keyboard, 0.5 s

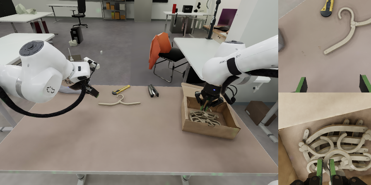R 354 494 529, -1 100 1, 93 2 -37, 9. L -231 429 556, 19 84 50, 86 10 -50, 82. Camera 577, 2 60 80, 100 -3 0

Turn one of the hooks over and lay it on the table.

R> a91 r68 s17 i3 q3 j28 x9 L> d49 r17 s31 k7 e4 l19 x40
